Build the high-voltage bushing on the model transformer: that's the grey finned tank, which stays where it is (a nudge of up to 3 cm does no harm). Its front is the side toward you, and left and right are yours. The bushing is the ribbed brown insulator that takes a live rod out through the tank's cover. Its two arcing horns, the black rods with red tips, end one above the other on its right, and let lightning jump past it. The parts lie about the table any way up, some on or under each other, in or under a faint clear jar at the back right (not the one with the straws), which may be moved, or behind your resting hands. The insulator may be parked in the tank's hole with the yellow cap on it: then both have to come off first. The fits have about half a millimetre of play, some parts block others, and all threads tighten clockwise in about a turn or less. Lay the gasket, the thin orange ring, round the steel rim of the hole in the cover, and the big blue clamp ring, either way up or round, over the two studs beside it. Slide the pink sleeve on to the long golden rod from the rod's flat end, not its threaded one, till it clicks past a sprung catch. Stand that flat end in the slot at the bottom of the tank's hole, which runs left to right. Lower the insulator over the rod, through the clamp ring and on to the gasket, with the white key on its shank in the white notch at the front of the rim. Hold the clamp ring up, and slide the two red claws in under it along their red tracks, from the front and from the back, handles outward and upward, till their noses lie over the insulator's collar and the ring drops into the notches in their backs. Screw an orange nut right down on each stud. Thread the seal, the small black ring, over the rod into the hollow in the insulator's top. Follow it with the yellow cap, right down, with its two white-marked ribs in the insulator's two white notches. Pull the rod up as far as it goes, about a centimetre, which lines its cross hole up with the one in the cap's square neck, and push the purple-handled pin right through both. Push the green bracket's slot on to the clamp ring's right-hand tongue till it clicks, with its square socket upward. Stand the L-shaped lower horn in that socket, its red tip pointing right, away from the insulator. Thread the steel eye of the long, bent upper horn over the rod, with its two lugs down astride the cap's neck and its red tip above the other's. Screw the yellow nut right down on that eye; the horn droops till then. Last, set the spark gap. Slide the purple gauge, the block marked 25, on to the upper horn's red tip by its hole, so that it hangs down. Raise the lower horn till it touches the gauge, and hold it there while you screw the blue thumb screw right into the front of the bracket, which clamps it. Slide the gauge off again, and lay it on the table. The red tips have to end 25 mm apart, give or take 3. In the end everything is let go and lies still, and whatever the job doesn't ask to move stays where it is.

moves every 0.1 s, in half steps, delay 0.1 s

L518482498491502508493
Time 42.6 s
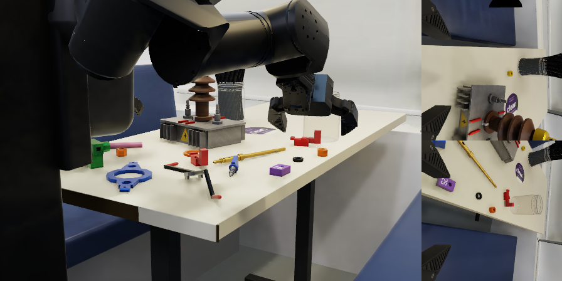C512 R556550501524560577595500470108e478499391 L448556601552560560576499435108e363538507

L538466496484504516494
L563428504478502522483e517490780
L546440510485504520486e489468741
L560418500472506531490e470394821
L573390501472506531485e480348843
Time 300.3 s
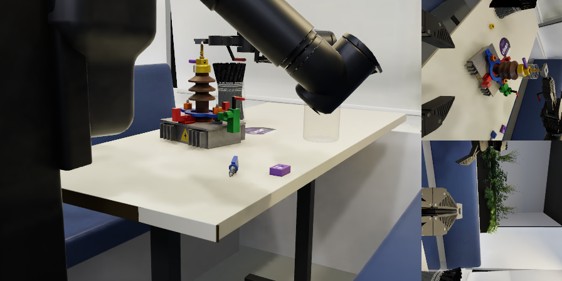C512 R503505596433500574574500567008e554519460 L427527596579561506507500400084e326454534

R499510498
R497512499
R497510499
R500510500
R500510500
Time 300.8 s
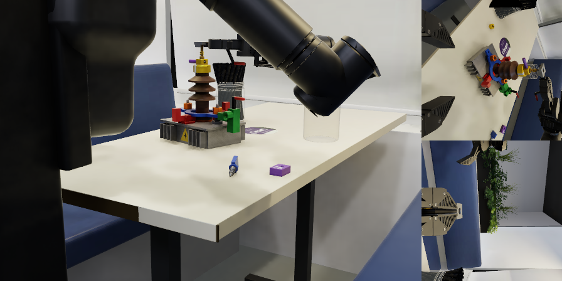C512 R503507596433499574574501567008e553520460 L427527596579561506507500400084e326454534

R500512500
R497510499
R497510499
R499510498
R499510498
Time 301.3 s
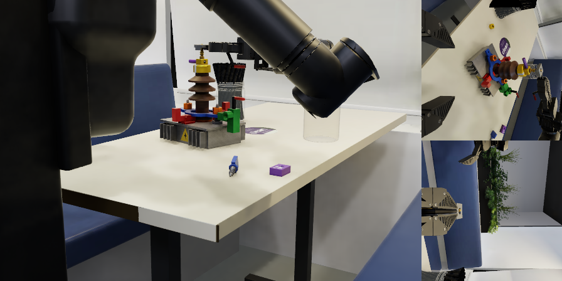C512 R503509596433499574574501567008e553521460 L427527596579561506507500400084e326454534

R500510500
R498512501
R498510501
R497510499
R499510498
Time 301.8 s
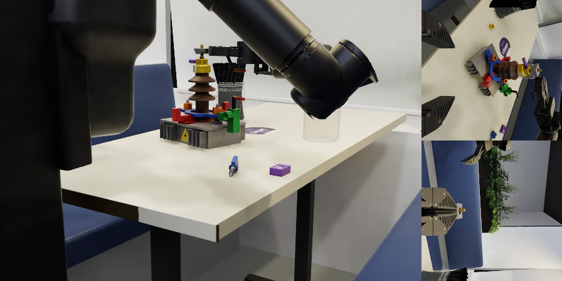C512 R503511596433499574574501567008e552522460 L427527596579561506507500400084e326454534

R499510498
R500514500
R500518500
R500518500
R500514500
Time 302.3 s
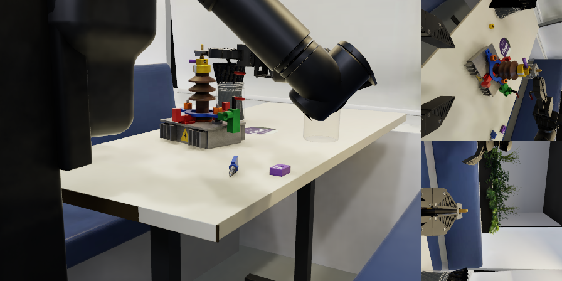C512 R503513595433499574574501567008e551522459 L427527596579561506507500400084e326454534

R500510500
R500510500
R500512500
R500512500
R500512500
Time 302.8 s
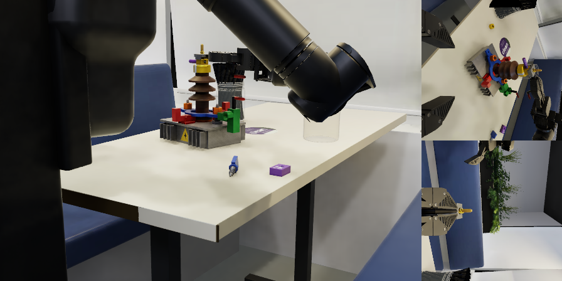C512 R503515595433499574574501567008e551523459 L427527596579561506507500400084e326454534

R500508500
hold
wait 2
R500502500500500500514 L517506515499494503500
R500502500500500500510 L535514530498488504500
R511502491500500500508 L564524549496480505500
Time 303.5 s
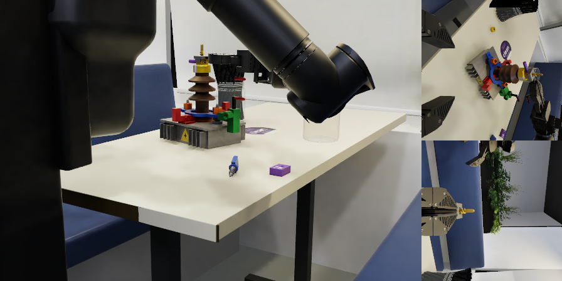C512 R503516595433499574574501567012e551523458 L429527599578562508511499401084e327456537

R522502478 L581534566493472507500
R538504460 L589534568494472509500
R546502447 L588534573494472509500
R551506439496500498500 L588534573494472509495
R548508439494502494500 L587534576493470507495
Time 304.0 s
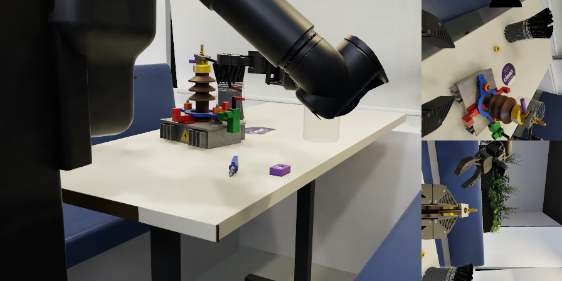C512 R511517587433499574574502567016e554518450 L449536616568569524537496407084e334468560

R551512418484506487516 L590532577493470507494
R552518398476508482516e536392392 L590530580494470509500
R551522386473508477525e540342394 L590530580494470506500
R545524405476508482517 L587530579494468506500
R524522428480502485511 L550520546496482505500e573552533
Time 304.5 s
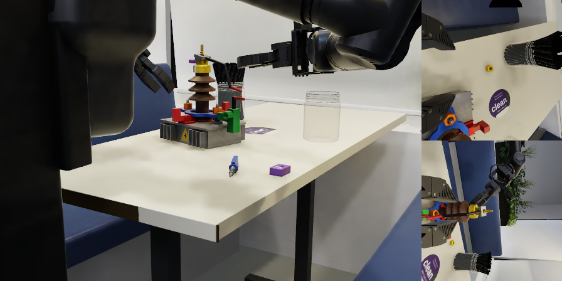C512 R525518565439517578579502561037e560497428 L471545636554575538562494422078e356487582

R515530425477500484517e453518426 L555522545496482505500e581550527
R521520435483504490514e439558423 L533516538497484502500
R548510417481512486510e422552413 L557524539492482503500
R555512398475512481517 L567530568493472507494
R556508390476512478514 L591538571491470508494
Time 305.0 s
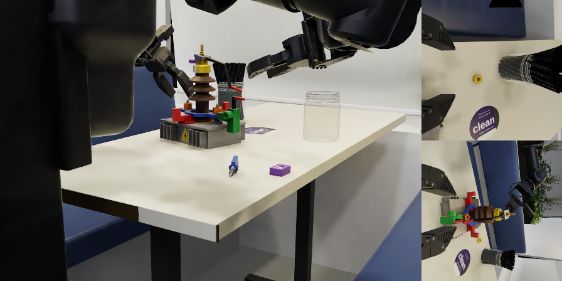C512 R532524547445539574581503559057e553491413 L484551648543579543575495434078e377496589

R553510397477512480521 L585538576492468510494
R551512401477510480515 L584536578492466510500
R536508428483508485514 L562542538492462510500e637512482
R522504454489506491508 L537546497492458513500e605526470
R507504478495502496500 L514540467492472506500
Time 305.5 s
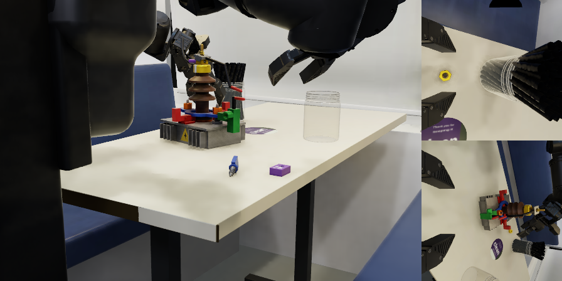C512 R544527524459560569586500551081e538492399 L503560662522585549592499460072e412499591

R503500493 L500524461494486502500
L491510482498494501500
L499506491
hold
hold
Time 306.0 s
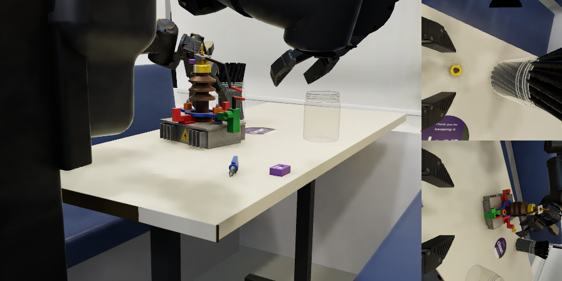C512 R545527522460562568586500551084e536492398 L504564657515586548595500470072e416504588

hold
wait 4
L501504504500498500488
L500510507500496500488
L503522512500494500473
L507532514500492500479
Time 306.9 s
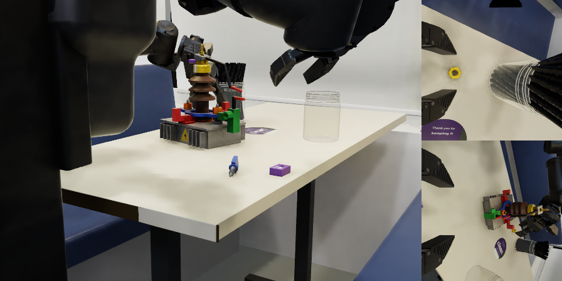C512 R545527522460562568586500551084e536492398 L503565658514586548596500472063e416504588

L507536517500494500482
L507532517500498500491
L505516511
L504504502
L506496498500500500471
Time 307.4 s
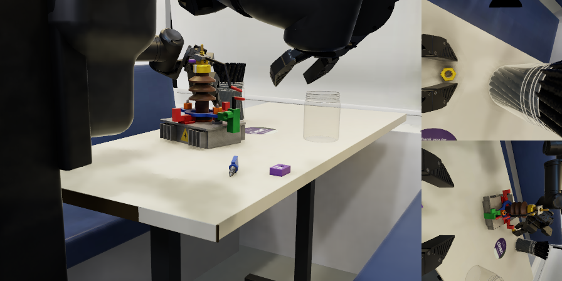C512 R545527522460562568586500551084e536492398 L503573662512586549597500475040e422504586

L504498499500500500471
L504498499500500500478
L504498499500500500488
L506498498499502498488
L506498498499502498488
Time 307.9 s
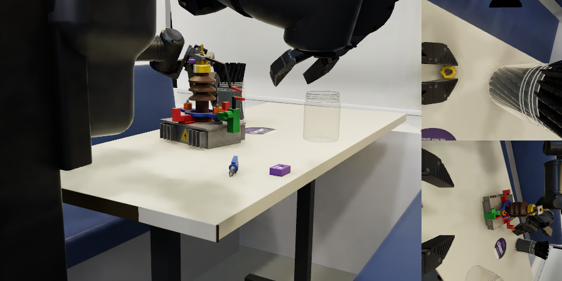C512 R545527522460562568586500551084e536492398 L503573662512587549597501476024e422504586

L503482498
L502468499
L500434483
L500410464
L503394447501506497490
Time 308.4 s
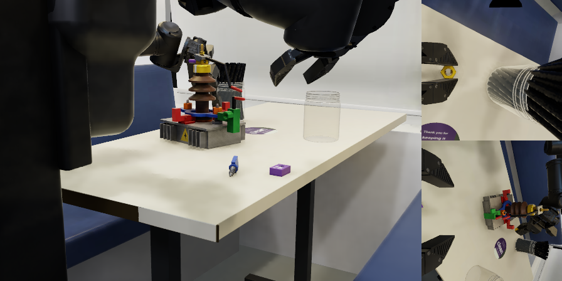C512 R545527522460562568586500551084e536492398 L503564660511587548597501476024e419503587

L503390436502508499490
L500386432503506498490
L502388431501506497490
L499388433501506497490
L495384438503506498490
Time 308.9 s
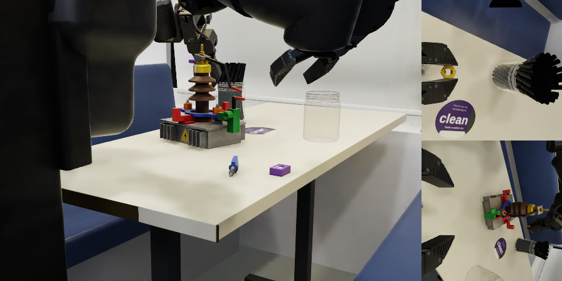C512 R545527522460562568586500551084e536492398 L502537643514587547596499473024e411499590

L491382441507506503490
L492384438505506504490e471354517
L491382441506506501490
L493380442506504501490
L492392431504516499490e478396488
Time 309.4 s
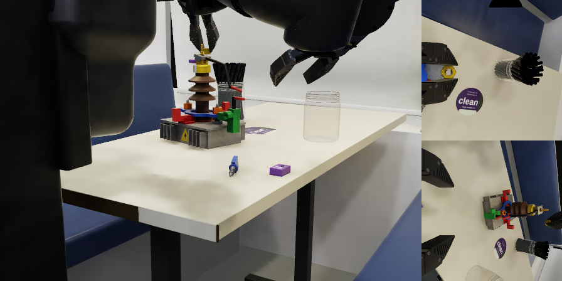C512 R545527522460562568586500551084e536492398 L500510626516587546595499469024e401469596

L491398426504528499490
L490438425503546501490
L494470427502560499490
L493504440500556500490e457484493
L495520453500546500490e467486493
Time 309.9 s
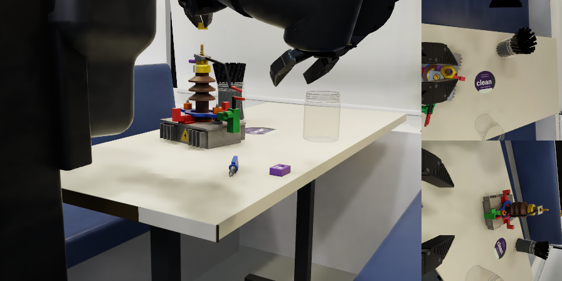C512 R545527522460562568586500551084e536492398 L498494609529587540581500441024e394456595

L493534476501524502490
L496540493
L499528496
L501512497
hold
